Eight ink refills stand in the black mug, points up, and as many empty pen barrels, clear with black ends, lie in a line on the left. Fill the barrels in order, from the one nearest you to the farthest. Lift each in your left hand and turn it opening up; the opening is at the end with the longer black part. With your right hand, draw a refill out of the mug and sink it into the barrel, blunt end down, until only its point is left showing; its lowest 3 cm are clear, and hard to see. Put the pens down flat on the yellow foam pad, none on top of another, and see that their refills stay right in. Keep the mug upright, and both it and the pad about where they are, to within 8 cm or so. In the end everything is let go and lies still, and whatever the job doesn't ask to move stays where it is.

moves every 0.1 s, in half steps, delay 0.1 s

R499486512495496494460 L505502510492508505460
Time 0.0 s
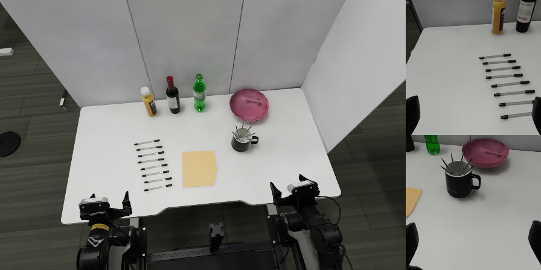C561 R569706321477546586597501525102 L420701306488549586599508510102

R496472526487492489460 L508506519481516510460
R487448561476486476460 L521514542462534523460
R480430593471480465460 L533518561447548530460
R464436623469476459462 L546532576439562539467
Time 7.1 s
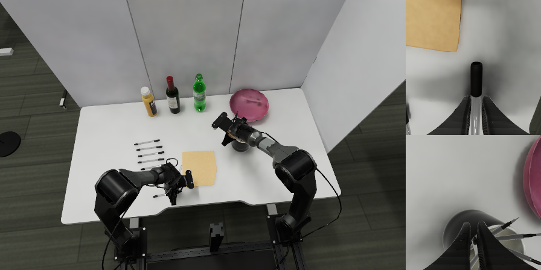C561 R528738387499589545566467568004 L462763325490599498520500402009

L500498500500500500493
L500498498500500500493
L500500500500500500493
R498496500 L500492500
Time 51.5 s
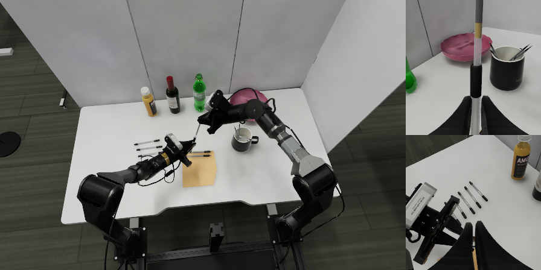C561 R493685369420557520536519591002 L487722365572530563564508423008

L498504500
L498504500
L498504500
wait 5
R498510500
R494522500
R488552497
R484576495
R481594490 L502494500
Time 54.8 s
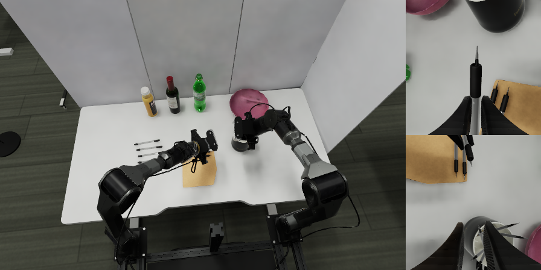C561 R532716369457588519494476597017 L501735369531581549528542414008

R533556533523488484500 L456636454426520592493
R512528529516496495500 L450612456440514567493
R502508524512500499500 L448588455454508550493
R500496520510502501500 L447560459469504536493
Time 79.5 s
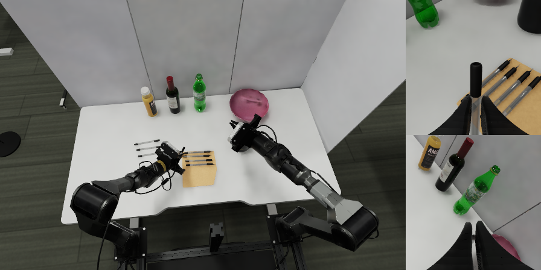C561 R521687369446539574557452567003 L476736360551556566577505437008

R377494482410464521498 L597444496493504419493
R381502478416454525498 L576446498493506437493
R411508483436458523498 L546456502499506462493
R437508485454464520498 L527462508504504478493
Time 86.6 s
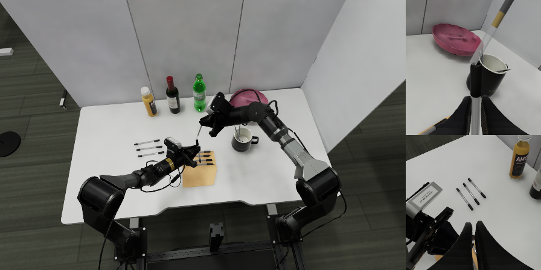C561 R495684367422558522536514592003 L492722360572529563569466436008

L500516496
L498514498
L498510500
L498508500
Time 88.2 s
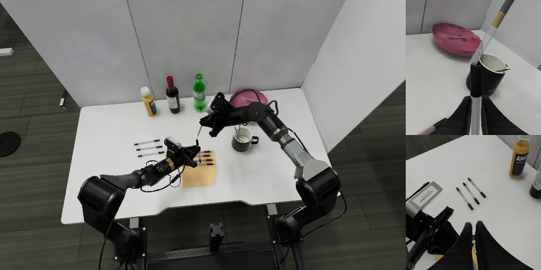C561 R495684367422558522536514592003 L492722360573529562569465436008

L500504498
L500510496
L502514494
L503516492
L500514494
L496512498
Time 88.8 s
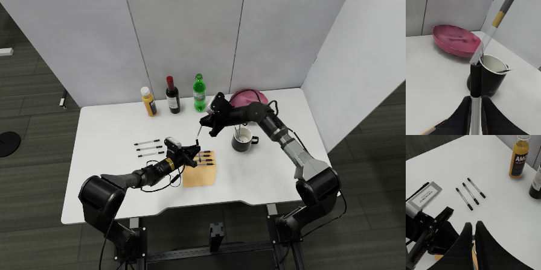C561 R495684367422558522536514592003 L492722360572529563569466436008

L496510498
L498508498
L498506496
L498504498
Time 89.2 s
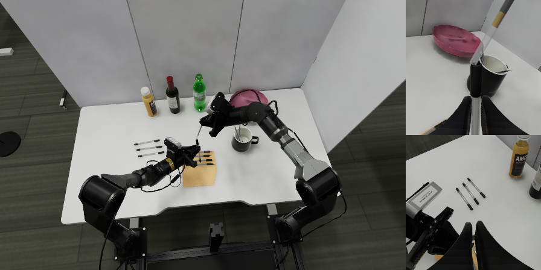C561 R495684367422558522536514592003 L492722360572528563569466436008

L498502500
L498500500
hold
hold
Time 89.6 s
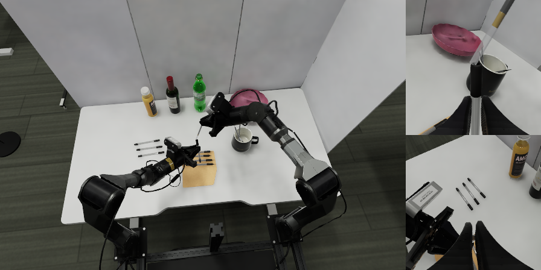C561 R495684367422558522536514592003 L492722360573529562569466436008

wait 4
L500508496
L500518494
L505522488
L511528483
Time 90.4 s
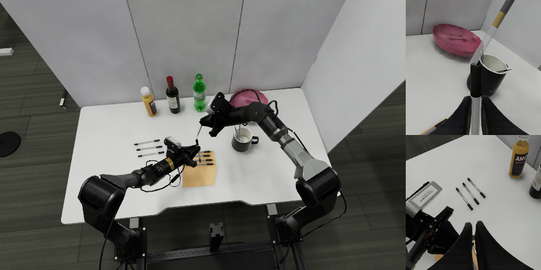C561 R495684367422558522536514592003 L492722360573529563569466436008

L505526486
L503522488
L501520490496504504493
L499518492496504504493
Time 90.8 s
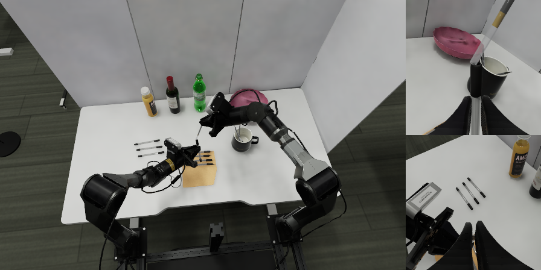C561 R495685367422558522536514592003 L492722360572527564569466437008

L499518492496504504493
L499516492
L500516494
L500514494
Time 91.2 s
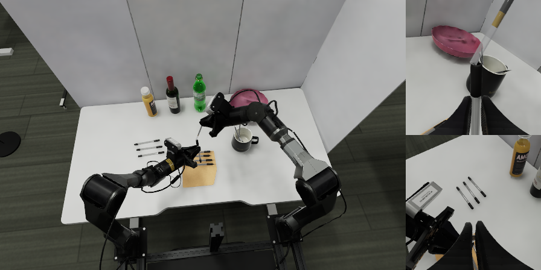C561 R495685367422559521536515592003 L492723360573527563568466435008

L500514494
L500514494
L500514494
L500514494
L500514494
L500514494
L500512496
L500512496
L498512496
L498510498
L498510498
L498510498
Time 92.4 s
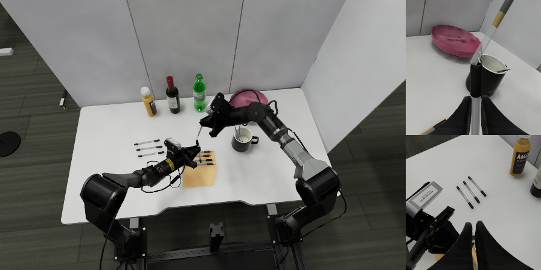C561 R495685367422559521536515592003 L492723360573528562568466435008

L498508498
L498506498
L498504498
L498504498
L498504498
hold
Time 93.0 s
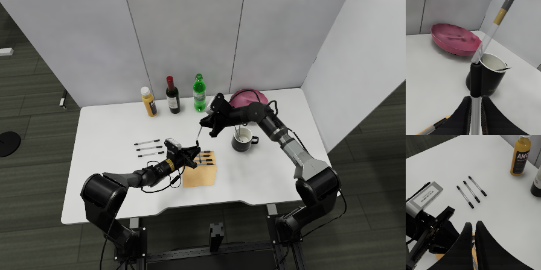C561 R495685367422559521536515592003 L492724360573528562568466435008

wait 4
L502500500
L502496502
L500492504
L500488506
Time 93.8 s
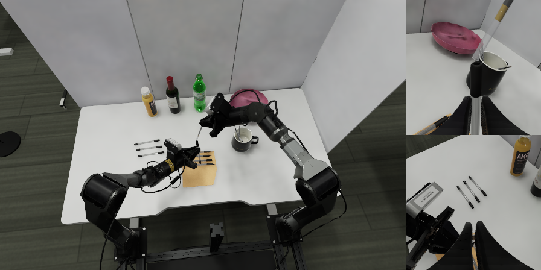C561 R495685367422559521536515592003 L492724360573529562568466436008

L500484506
L501478508
L501476510
L501476510
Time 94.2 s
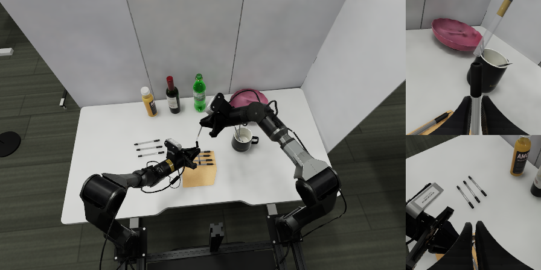C561 R495685367422559521536515592003 L492725359573531561569465436008

L501478510
L501480508
L501480508
L501480508
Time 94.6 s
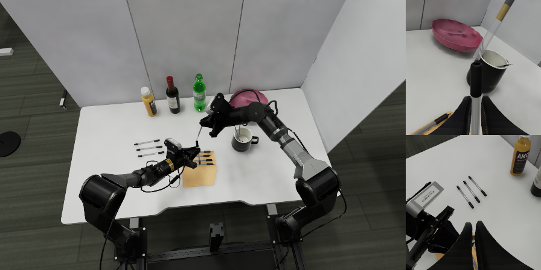C561 R495685367422559521536515592003 L492724359573531561568465436008

L501482508
L501484508
L500490504
L502492502
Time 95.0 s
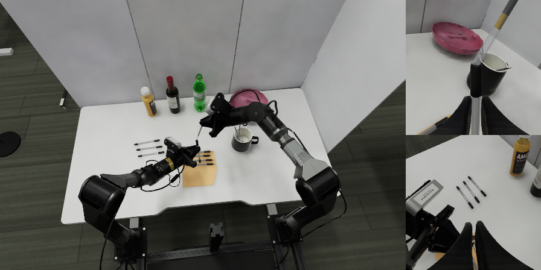C561 R495685367422559521536515592003 L492723360573530562569466436008

L502494502
L502496500
L502496500
L502496500
L502496500
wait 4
L495498508511502509493
L489500513525504518493
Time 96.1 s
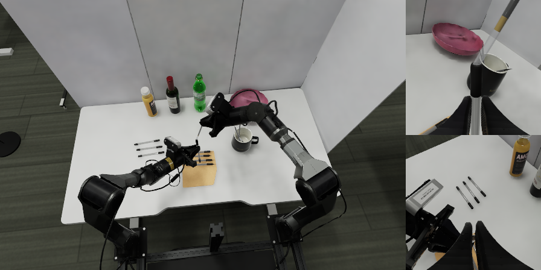C561 R495685367422559521536514592003 L492722361573530562569466436008

L487502517534508527493
L484502519538510531493
L484502519537510533493
R500504498 L484500519537508533493
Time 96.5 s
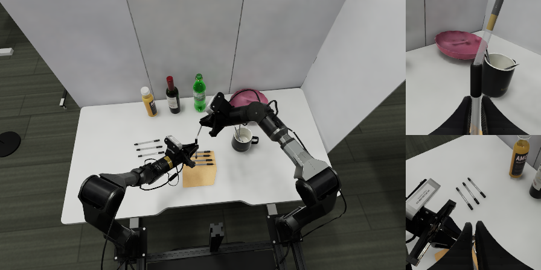C561 R495684367422558522536514592003 L490722363572529563568487428008

R502504498 L487500515532506529493
R502504498 L489502513524504522493
R498514498 L489508509513502515493
R494526498 L492512505503500508493
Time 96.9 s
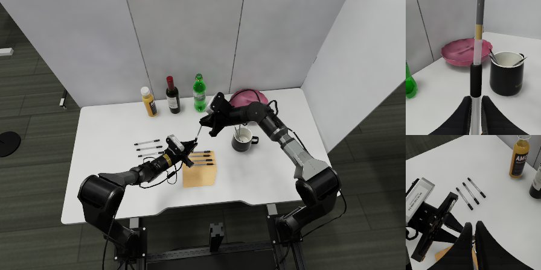C561 R495684367422558522536514592003 L489720365571527565565511424008

R488552497 L494512501
R484572497 L496512500
R480588496 L496512500
R478596498 L496514500
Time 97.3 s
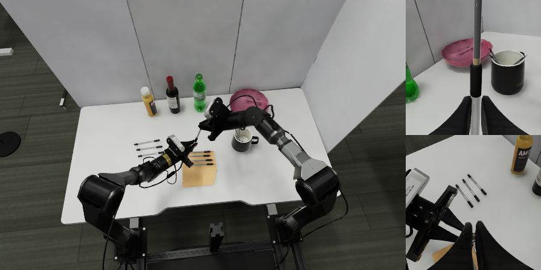C561 R494692367422558522536514592003 L489720365572527565564514424008

R478590498 L496512500
R480584498 L494512500
R486558499 L494512501496496500493
R492536499 L494512501496496500493
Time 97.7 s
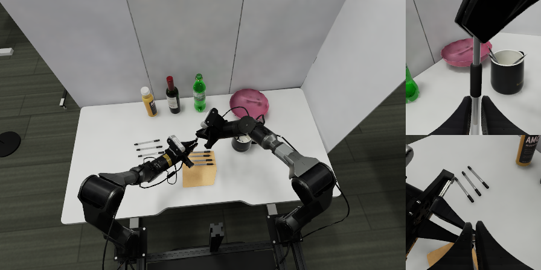C561 R491705366422559521536514592003 L489720364572527565563514424008

R496520500498502500516 L494512501
R498516500498502498515 L496510500
R502508498498500498511 L496510498
R508494501 L498510496
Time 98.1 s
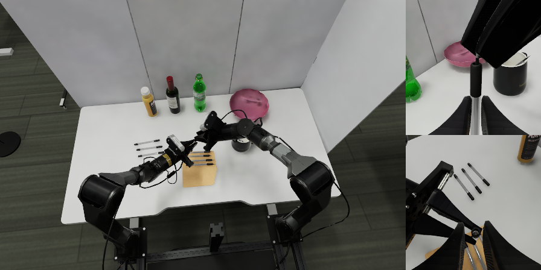C561 R490708366422559521536514592017 L489720365570526566565513425008

R526476498510504495500 L503516492495502510493
R541462495521508488500 L505520490497502518493
R569458496544516478500 L513538483492506546493
R588464499561522469500 L522548476490510567493
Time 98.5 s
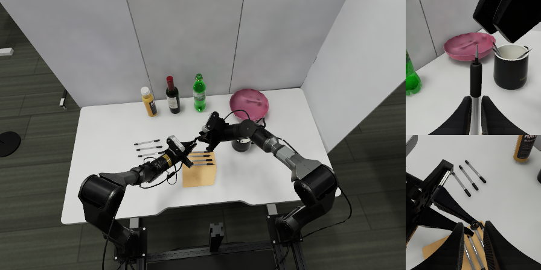C561 R494705364425561526537506593017 L488723365569532565565514425008

R608486501579524468500 L528558472485516589493
R620502506589522471500 L529566468480520599493
R624518506594516478500 L523572466471522604493
R622524508596508482500 L519576465465526605493
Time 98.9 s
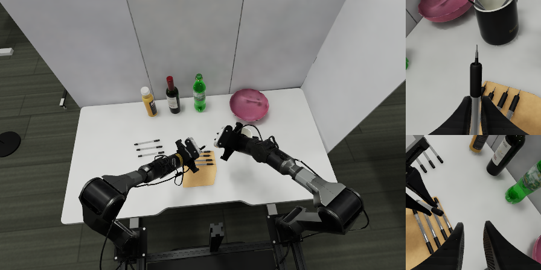C561 R513706363441557557543462582017 L493733361551566556548532418008

R612530505579502487500 L515582461452530600493
R606532507565498491500 L514582457440528593493
R588538505536492503500 L507580462439526579493
R576544502513486513500 L505578464442524567493
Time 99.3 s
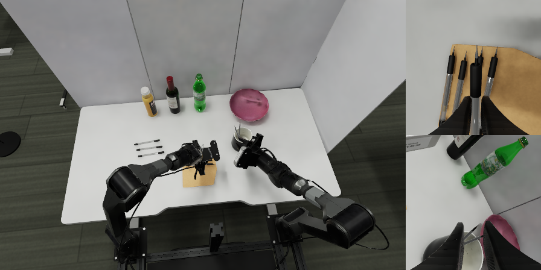C561 R534715364449536578539429559017 L497746357513595529518527405008

R556562503488484521500 L500558472458518545493
R542576501472482526500 L498538478474512528493
R524568504470486524500 L499514486487508515493
R512556505472490520500 L501500490493506507493
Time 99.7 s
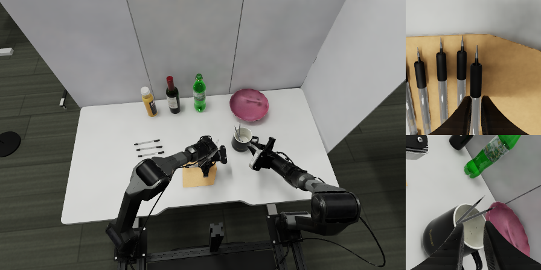C561 R545726365442537573541436565017 L497757354491599507507508401008

R501524506487494513500 L501494492498506504493
R497504508495498508500 L501492492498506504493
R498492506501498506500 L500492494498504504493
R496490506501500506500 L500492494
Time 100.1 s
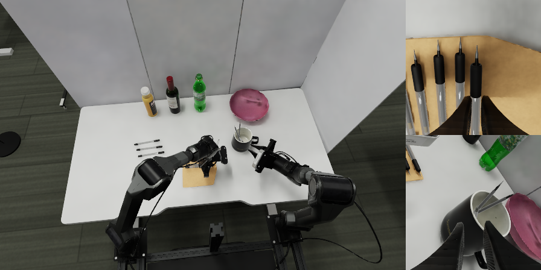C561 R546733365438541567542444572017 L497757353490599506506507400008

R496490506501500506500 L500494494
R496490506501498506500 L500498496
R498492506
R498494504
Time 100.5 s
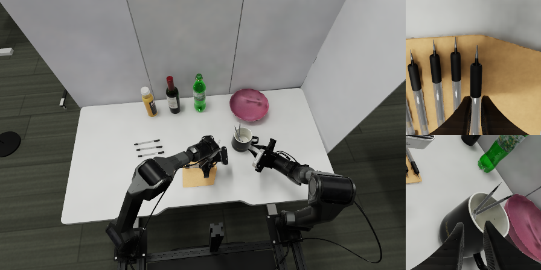C561 R546732366437539568543445572017 L497756353489599505505506400008

hold
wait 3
L500510502
L500522502
L500530504
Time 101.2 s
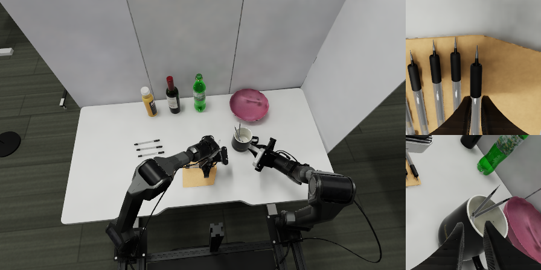C561 R546731366437539567543445572017 L497757352489599505505505400008

L500534504
L500528502
L498522502
L496514500502500500514
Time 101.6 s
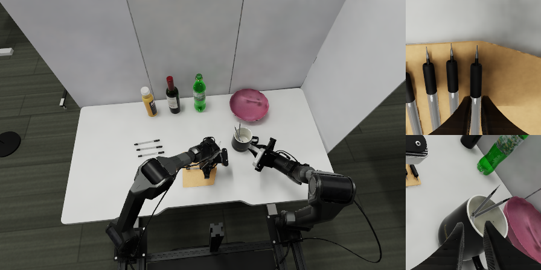C561 R546731366437539567543445572017 L498761353489599504504505400008

L496510500502500500506
R496504506 L496502500
R491508511 L496494500
R484512521 L488478501
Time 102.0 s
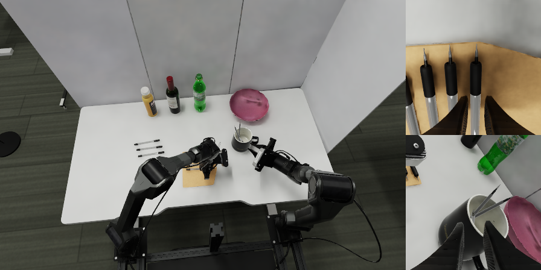C561 R546732367437539567543446572017 L498761353489599505504505400014

R478514528 L480462502
R482512525 L443450511500496500500
R486508519 L406450520498494500500
R493502511 L367466535494490501508
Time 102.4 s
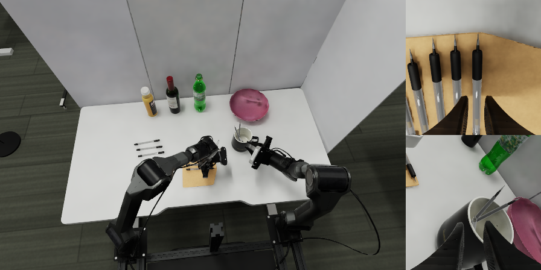C561 R543734370437539567543446573017 L494756353490599506504506400014

R496498506 L346480545494488500508
R498498504 L337496549492486499505
L339504553494486498500
L345512557494488498500
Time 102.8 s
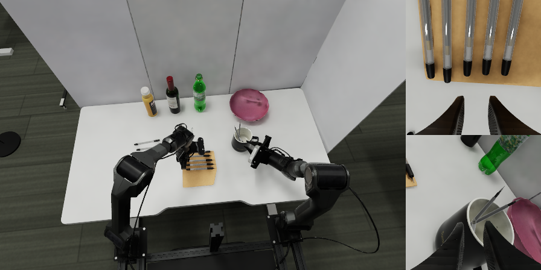C561 R543735371437539567543446572017 L470752361489599501511502401021

L349520560496488498500
L369528553496492498500
L392536547498494498500
L433530533
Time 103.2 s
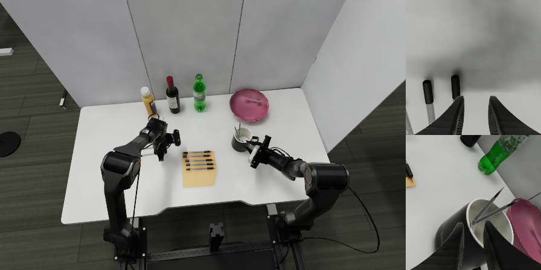C561 R542735371437539567543445572017 L446755369489599496517498402021

L464520521
L487510511
L495506510
L498504506
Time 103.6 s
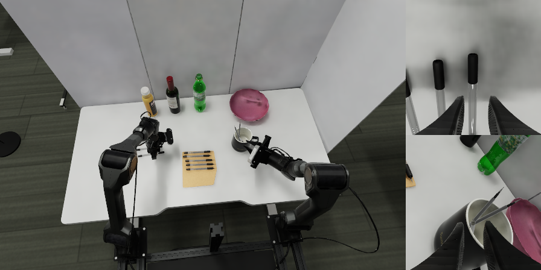C561 R542735371437539567543445572017 L439758372490599496517497402021

L500504506
L498502506
L498502504
L498502504
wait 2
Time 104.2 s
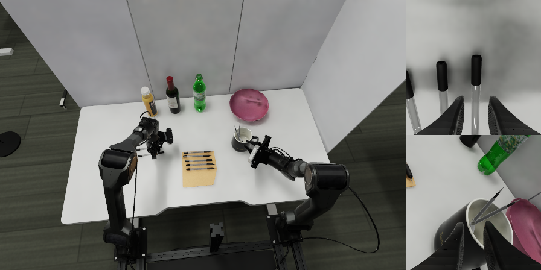C561 R542735371437539567543445572017 L440758373490599497518498402021

hold
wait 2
R491504507 L500510500
R481508516 L500520500
R478512522 L500526498
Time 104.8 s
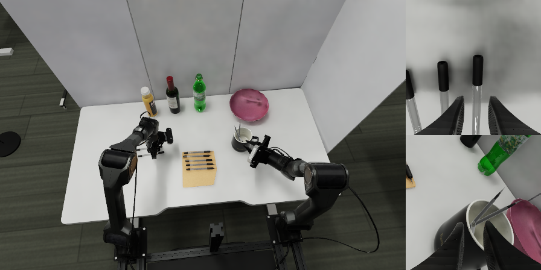C561 R541735372437539567543445572017 L439759373491600497518499402021

R480512524 L500526498
R489510517 L498524496
R495506508 L499522494
R500504502498502498483 L499516492498500500479
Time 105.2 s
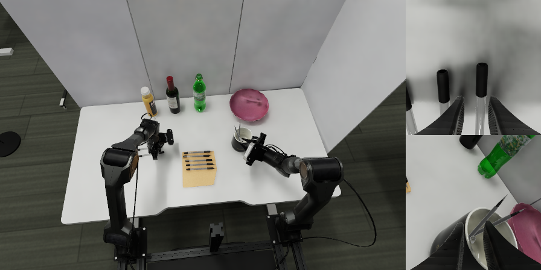C561 R538736375437538567543445572017 L440763374491600497517499402021

R502502500498502498483 L497510492498500500479
R502504500498502498495 L497510490496500502491
R504504500 L497510488496500502493
R504504500 L497510488496500502493
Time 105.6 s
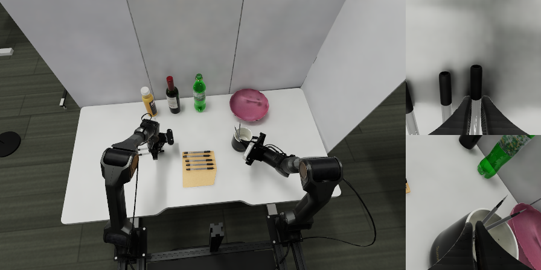C561 R538736375437538567543445572002 L440763374491600498517500402008

R502504498 L497510488496500502493
R502498496 L497502490
R503492492 L499496490498498502493
R504476480 L503472490510490499493
R501462468 L507450491524482496493
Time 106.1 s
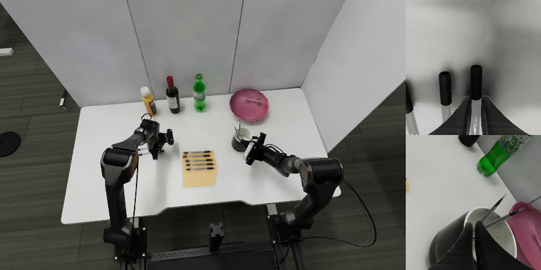C561 R539736375438539568543444571002 L440763374491600498518500402008

R496436457506498502499 L523420494549470486493
R492418453512494503499 L540400501570462476493
R483394460524498502499 L568398498578460460493
R477378468532500503499 L589402493579462446493
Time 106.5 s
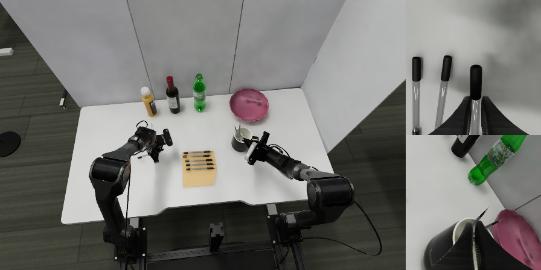C561 R538721370438533571543438566002 L444751370499596526539525411008

R464378477524510502499 L607412487568466431493
R457382486516518503499 L620418482561472419493
R444388495487520507499 L599434490548476430493
R462428499483514507499 L583446491529484436493
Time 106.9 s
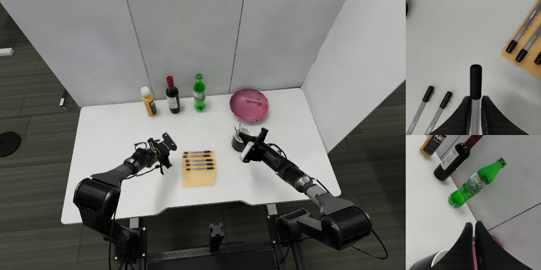C561 R532703367441525577546432557002 L458742366521581555561533428008

R482468499483508507499 L554460497516494457493
R470462498475508508499 L582456483515496439493
R434444499453504512499 L609454471511498419493
R406426500430504516499 L625446468508498402493
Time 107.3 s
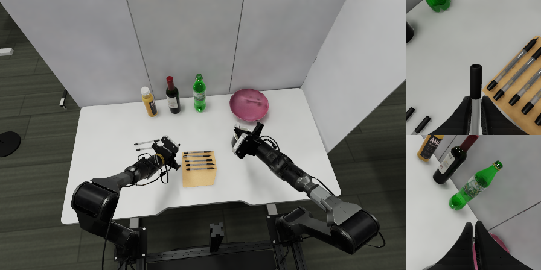C561 R526695368445533577551440562002 L469738364538567564574520436008

R388446495416490521499 L623442474499500398493
R382470490408478522499 L616442476492504403493
R387492487416464525499 L590448481492508425493
R397500487423456530499 L565452487497508446493
